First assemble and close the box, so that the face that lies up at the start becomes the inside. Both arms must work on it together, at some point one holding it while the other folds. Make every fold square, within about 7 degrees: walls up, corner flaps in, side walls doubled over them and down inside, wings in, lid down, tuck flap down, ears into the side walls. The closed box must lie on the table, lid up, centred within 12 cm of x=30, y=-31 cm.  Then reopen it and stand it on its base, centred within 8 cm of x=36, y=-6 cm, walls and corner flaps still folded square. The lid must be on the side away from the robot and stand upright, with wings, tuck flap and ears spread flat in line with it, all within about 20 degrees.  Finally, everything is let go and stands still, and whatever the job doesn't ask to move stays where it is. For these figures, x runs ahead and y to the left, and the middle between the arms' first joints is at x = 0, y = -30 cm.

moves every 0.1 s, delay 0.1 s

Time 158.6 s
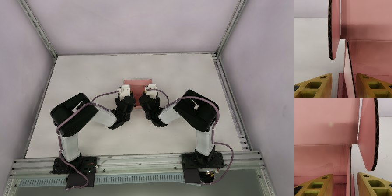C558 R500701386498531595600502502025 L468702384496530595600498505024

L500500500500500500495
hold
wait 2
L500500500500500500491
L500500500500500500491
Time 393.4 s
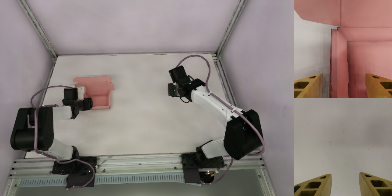C558 R533687377497582557600500506029 L408717376500575566600496505046

L492499509504496505500
L493498508504496505500
L493499507503496505500
L493499507503497506500
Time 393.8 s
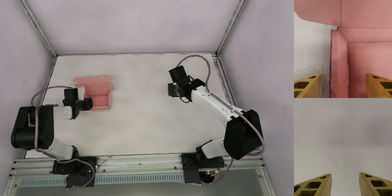C558 R533687377497582557600500506029 L408718376499574567600496505046

L494499506503497505500
L495498505502498504500
L497498503501499503500
L498499501
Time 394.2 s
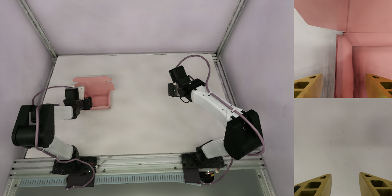C558 R533687377497582557600500506029 L406718378495573568600500508046

hold
hold
hold
hold
L501500501500501499490
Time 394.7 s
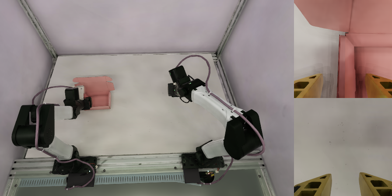C558 R533687377497582557600500506029 L405718378494573568600501509046

L501500501500502499490
L502499501500503499485
L502499501500503498490
L502499501500503498489
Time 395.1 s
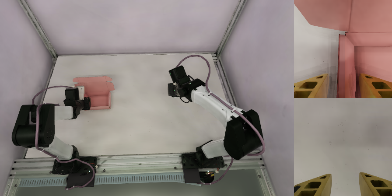C558 R533687377497582557600500506029 L406718378494573568600501508030

L502499501500502498494
hold
hold
L499499501
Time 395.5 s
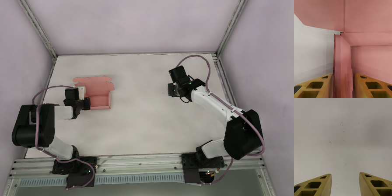C558 R533687377497582557600500506029 L406718378496573568600500506022

L499499501
L499499501500500500494
L499499501500500500494
hold
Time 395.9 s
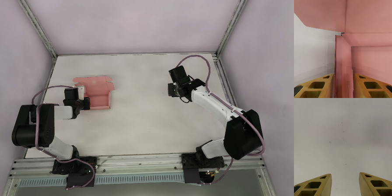C558 R533687377497582557600500506029 L406718378497573568600500506018

hold
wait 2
L500501499500500500494
L500500499500500500494
hold
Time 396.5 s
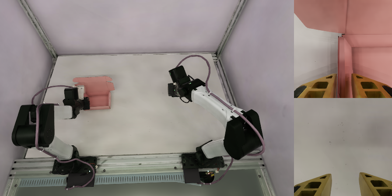C558 R533687377497582557600500506029 L406717378497573568600500505013

hold
hold
hold
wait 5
L500500499500500500489
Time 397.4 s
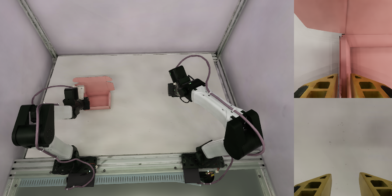C558 R533687377497582557600500506029 L406717378497573568600500505012

L500500499500500500489
L501501499500500500495
L501501499500500500495
L500501499500500500495
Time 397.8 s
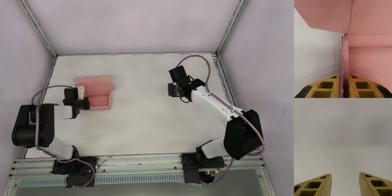C558 R533687377497582557600500506029 L406717378496573569600500506006

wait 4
L500501499500500500514
L500501499500500500505
hold
hold
hold
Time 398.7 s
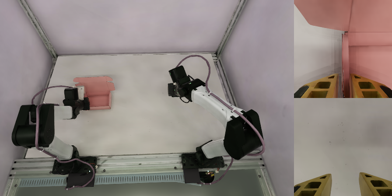C558 R533687377497582557600500506029 L406718378496573568600500506011

hold
hold
L500499501500500500510
L500499501500500500510
L500499501500500500506
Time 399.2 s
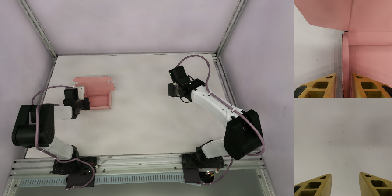C558 R533687377497582557600500506029 L406718378496573568600500506017

hold
hold
hold
L500499501500500500511
L500499501500500500511
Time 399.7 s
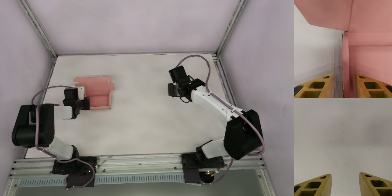C558 R533687377497582557600500506029 L406718378496573568600500506022

L500499501500500500505
hold
hold
hold
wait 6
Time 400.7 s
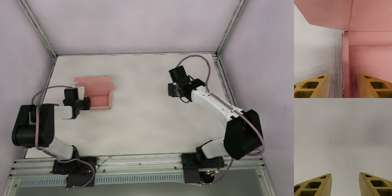C558 R533687377497582557600500506029 L406718377496573568600500506030

L500498501
hold
hold
hold
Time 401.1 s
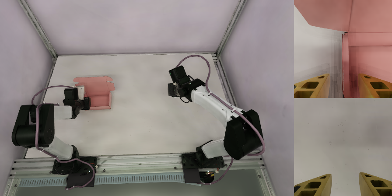C558 R533687377497582557600500506029 L406718378496573568600500506030

L500489499
L500479498
L500470497
L500468496
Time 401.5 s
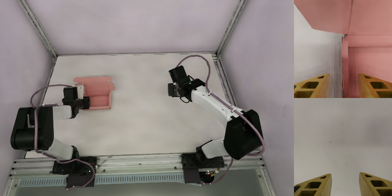C558 R533687377497582557600500506029 L406714378496573569600500506030

L503471480
L505474466496499500500
L508481455496498501507
L508492454495498501507
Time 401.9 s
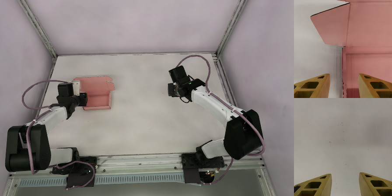C558 R533687377497582557600500506029 L407699374496569573600500505031

L508508455492497500500
L501521464489496501500
L499521469490496501500
L499518472492496501500
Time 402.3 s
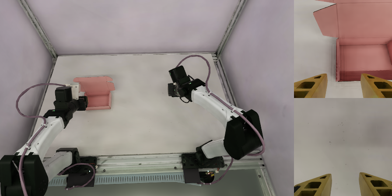C558 R533687377497582557600500506029 L410694365498568573600499504036

L500514473494496501500
L500512477495496501500
L499514480495496501500
L498515481494496502500
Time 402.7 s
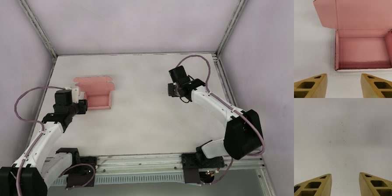C558 R533687377497582557600500506029 L411693360498569572600499504036

L498515482495496502500
L498514483495496502500
L498513483495496501500
L497514486495496501500
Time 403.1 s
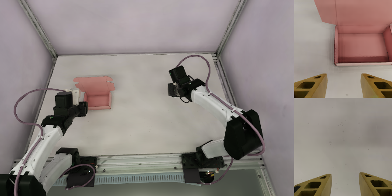C558 R533687377497582557600500506029 L412693357497570571600499505036

L496515489496496501500
L496515492496497502500
L496515493496497502500
L497514494496497502500
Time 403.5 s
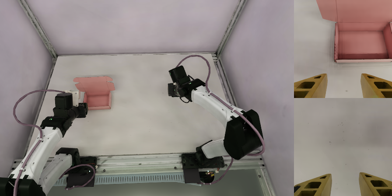C558 R533687377497582557600500506029 L412693355497570571600499505036

L497514494497497502500
L497511495497498501500
L497507497
L498501500
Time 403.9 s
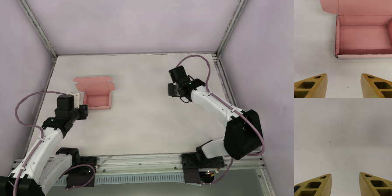C558 R533687377497582557600500506029 L412696354495573569600501507036

hold
hold
hold
hold
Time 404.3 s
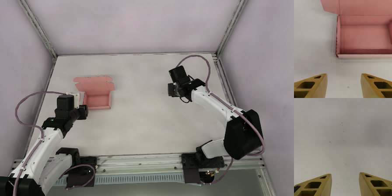C558 R533687377497582557600500506029 L412696354495573569600501507036

hold
hold
hold
hold
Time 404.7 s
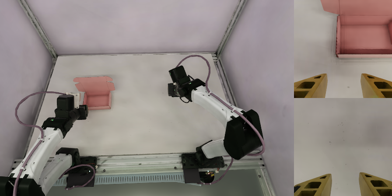C558 R533687377497582557600500506029 L412696354495573569600501507036

hold
hold
hold
hold
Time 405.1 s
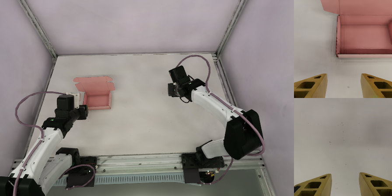C558 R533687377497582557600500506029 L412696354495573569600501507036

hold
hold
hold
hold
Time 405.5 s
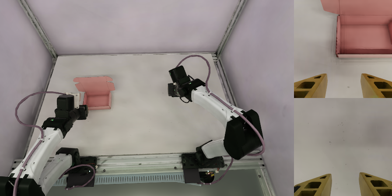C558 R533687377497582557600500506029 L412696354495573569600501507036

done
